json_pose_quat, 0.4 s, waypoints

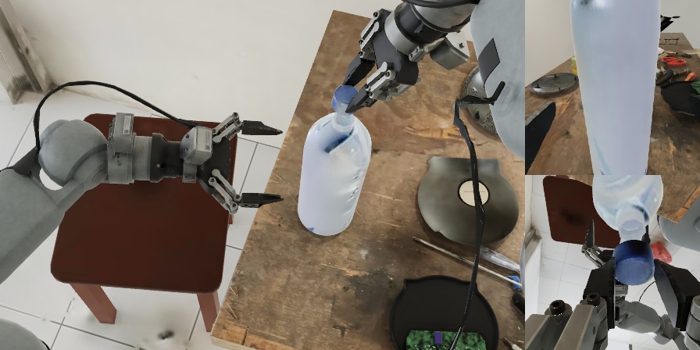R 516 -168 376, -15 36 -92, -93 -36 1, 31. L 494 -97 185, 27 -95 -14, -96 -27 0, 100. Camera 62 -187 1112, 40 11 -91, 27 -96 0
{"right": {"position": [0.516, -0.168, 0.376], "rotation": [0.111, -0.809, 0.554, 0.167], "gripper": 0.031}, "left": {"position": [0.494, -0.097, 0.185], "rotation": [0.396, 0.603, -0.454, 0.523], "gripper": 0.100}}

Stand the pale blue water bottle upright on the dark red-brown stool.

{"right": {"rotation": [0.110, -0.809, 0.553, 0.166], "gripper": 0.000}, "left": {"position": [0.517, -0.176, 0.186]}}
